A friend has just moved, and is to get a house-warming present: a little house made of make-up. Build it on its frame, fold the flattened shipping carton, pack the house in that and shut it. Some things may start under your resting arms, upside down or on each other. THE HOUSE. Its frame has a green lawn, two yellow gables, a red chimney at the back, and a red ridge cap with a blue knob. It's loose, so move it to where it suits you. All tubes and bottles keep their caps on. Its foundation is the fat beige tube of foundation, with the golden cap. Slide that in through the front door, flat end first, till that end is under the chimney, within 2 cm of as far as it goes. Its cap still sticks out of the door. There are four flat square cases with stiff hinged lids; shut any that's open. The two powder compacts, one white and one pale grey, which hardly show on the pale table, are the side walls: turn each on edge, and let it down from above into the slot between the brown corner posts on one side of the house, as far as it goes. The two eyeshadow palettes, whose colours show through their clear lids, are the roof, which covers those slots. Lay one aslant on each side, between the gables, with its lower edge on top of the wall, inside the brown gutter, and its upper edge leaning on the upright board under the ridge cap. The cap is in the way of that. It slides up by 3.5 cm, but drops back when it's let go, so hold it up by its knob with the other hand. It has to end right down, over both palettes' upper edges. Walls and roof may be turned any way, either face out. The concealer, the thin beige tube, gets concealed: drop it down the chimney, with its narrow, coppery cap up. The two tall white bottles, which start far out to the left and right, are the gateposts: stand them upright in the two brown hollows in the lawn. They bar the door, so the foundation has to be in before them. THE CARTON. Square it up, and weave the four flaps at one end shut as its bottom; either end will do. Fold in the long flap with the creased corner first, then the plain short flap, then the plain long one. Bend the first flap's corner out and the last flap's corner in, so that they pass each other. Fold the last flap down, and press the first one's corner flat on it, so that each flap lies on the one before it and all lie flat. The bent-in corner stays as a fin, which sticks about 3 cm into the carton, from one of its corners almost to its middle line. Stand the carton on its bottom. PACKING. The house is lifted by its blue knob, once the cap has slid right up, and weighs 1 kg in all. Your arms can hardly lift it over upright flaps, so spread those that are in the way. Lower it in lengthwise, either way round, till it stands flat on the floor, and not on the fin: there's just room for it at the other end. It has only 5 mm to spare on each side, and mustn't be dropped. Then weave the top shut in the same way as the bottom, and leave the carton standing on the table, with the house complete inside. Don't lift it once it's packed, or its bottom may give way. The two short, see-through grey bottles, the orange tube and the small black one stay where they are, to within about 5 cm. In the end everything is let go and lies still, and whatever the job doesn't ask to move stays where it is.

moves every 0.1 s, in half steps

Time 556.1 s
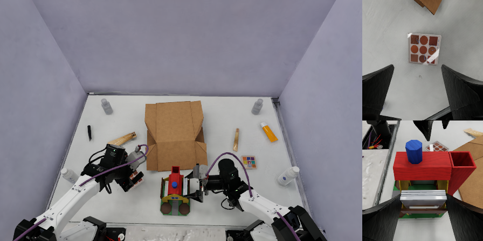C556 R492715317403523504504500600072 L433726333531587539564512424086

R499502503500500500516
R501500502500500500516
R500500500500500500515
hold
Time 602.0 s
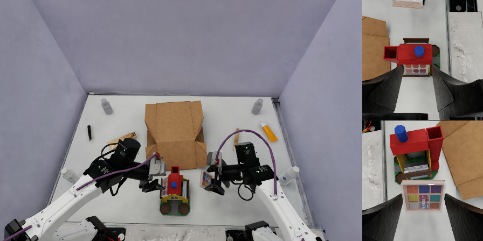C556 R513703320414550510516507598070 L477693315586550495495499400051

R458492478515478522490
R463502485512484519490
R470506488508488516490
R472504489505490515490
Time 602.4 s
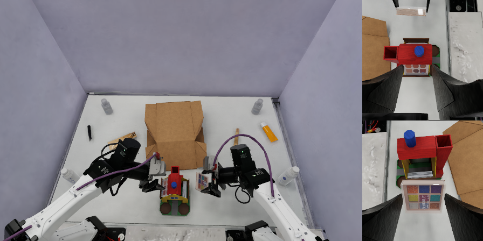C556 R508704318411546506509503600070 L477693315586550495495499400051

R473498491507490514490
R475500490506490513490
R477504489504492513490
R482504491504494512490
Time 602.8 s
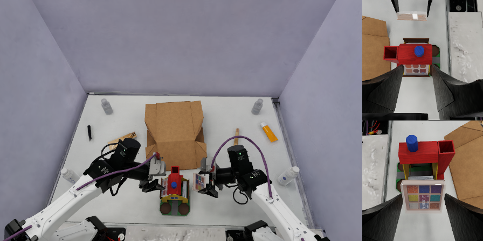C556 R505705317410544505507502600070 L477693315586550495495499400051

R488502493503494510490
R492496493504494509490
R495496494504494509490
R494498492504494507490
R494496492504494507490
R494498492504494507490
R494496492504494507490
R494496492504494507490
R494496492504494507490
R494496492504494507490
R495496494504494507490
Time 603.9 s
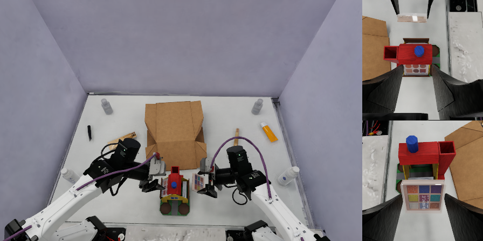C556 R505705318410543505506501600070 L477693315586550495495499400051

R494498492502494508490
R496498491502496508490
R496498493501496506490
R496498493501496506490
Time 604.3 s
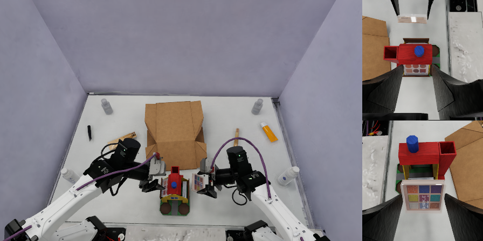C556 R505705317409542505506501600070 L477693315586550495495499400051

R496494493501496506490
R496494493501496506490
R496494493500496504490
R498496492500496504490
R498496492500496504490
R498496492500496504490
R498496492500496504490
R498496492500496504490
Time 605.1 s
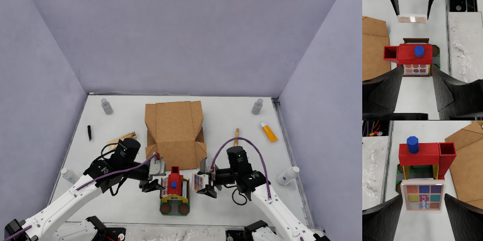C556 R504705317409542505506501600070 L477693315586550495495499400050

R498496492
R499498494
hold
hold
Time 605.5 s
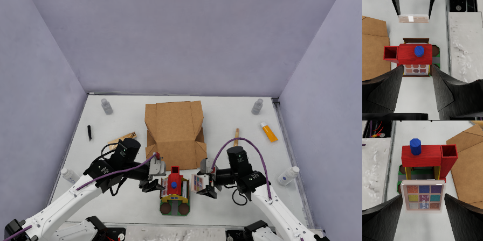C556 R504704317408540503504501600070 L477693315586550495495499400050

hold
L516514496
L530524497499500503500
L534528497
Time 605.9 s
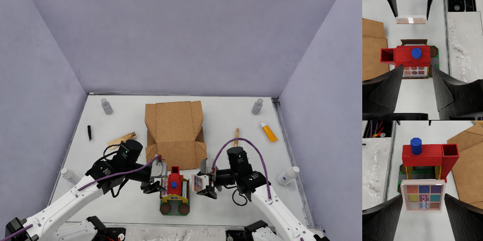C556 R504705316408540503504501600070 L479695313586551493492498400050

L534528505
L529522510502494499500
L528518511502494499500
L523514511502494499500
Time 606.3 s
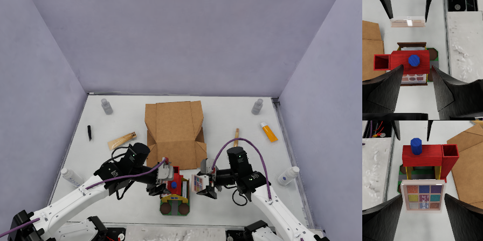C556 R504705316408540503504501600070 L483699313585552492492498400050

L521510512502494499500
L519510511502494499500
L520512508
L519514506
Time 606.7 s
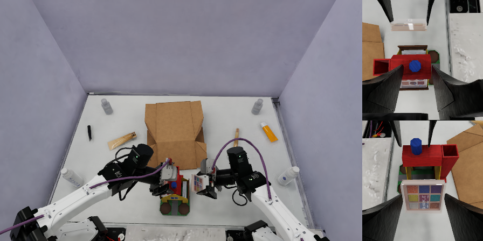C556 R504705316408540503504501600070 L485700313585552493493498400050

L515512508
L511508508
L509502509
L506502508
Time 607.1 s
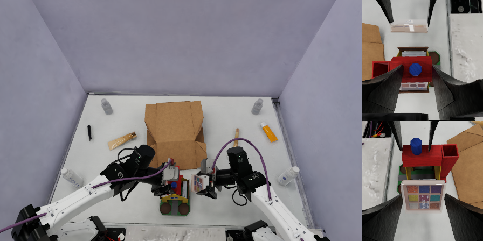C556 R504705316408540503504501600070 L486701313585552493493498400050

L505502506
L504504507
L503504505
L503504505
L503504505
L503502505
L503502505
L503502505
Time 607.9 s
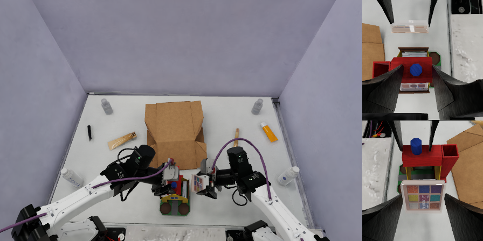C556 R504705316408540503504501600070 L486701313585552494494499400050

L503502505
L502502504
L502502504
L502502504
L502502504
L502502504
L502502504
L502502504
L502502504
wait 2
